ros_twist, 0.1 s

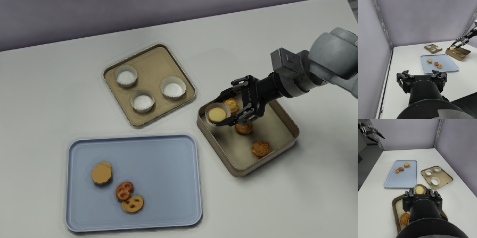R 544 -93 94, 10 69 -72, 99 -14 0, 56. L 296 346 164, 78 -20 -60, -25 -97 1, 102. Camera 142 79 1005, 40 -8 -91, -20 -98 0

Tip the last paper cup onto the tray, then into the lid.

right_twist: {linear: {x: -0.141, y: 0.258, z: 0.000}, angular: {x: 0.05, y: -0.13, z: -0.37}}
right_gripper: {position: 0.053}
left_twist: {linear: {x: 0.000, y: 0.000, z: 0.000}, angular: {x: 0.00, y: 0.00, z: 0.00}}
left_gripper: {position: 0.102}
